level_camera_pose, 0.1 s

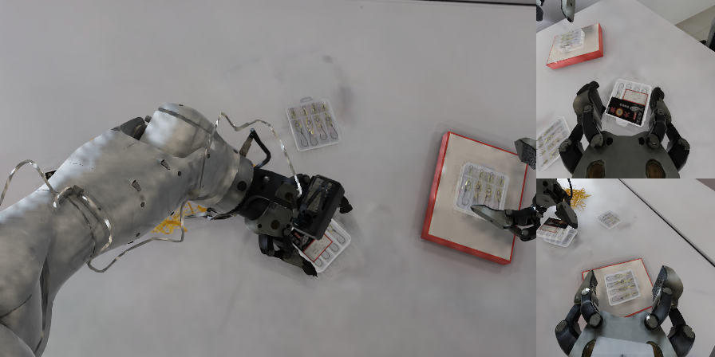R 418 793 239, -71 41 57, 57 -16 81, 101. L 198 845 158, 85 42 -32, -41 15 -90, 82. Camera 883, 14 95 27, 99 -14 0
R604698310429541557557484581101 L550711290585542468459515410082

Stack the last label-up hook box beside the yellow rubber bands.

R604698310429541557557484581102 L550707290585541468459516410060
